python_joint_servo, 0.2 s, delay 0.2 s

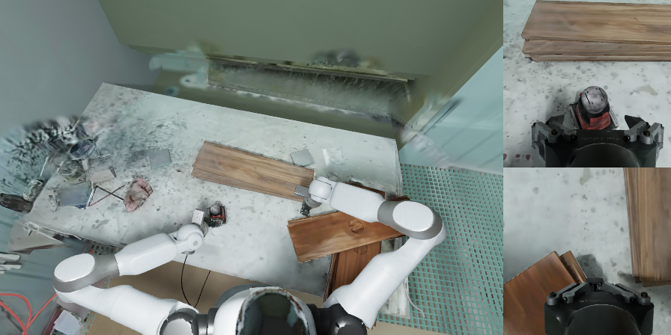R joints -124 -53 61 102 76 -39 -27, 441 -225 155, 3 9 -100, 93 -36 0, 0. L joints 148 19 -81 -127 -112 16 -43, 442 206 147, 55 -16 -82, -27 -96 0, 97. Camera 55 40 1355, 47 -2 -88, -3 -100 1
right.servo_j([-2.166, -0.917, 1.062, 1.788, 1.321, -0.687, -0.480])
right.gripper.move(0.000)
left.servo_j([2.588, 0.336, -1.418, -2.224, -1.952, 0.287, -0.748])
left.gripper.move(0.097)

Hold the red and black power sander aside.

right.servo_j([-2.222, -0.975, 0.988, 1.784, 1.390, -0.591, -0.372])
left.servo_j([2.662, 0.440, -1.414, -2.121, -1.936, 0.211, -0.710])
left.gripper.move(0.095)
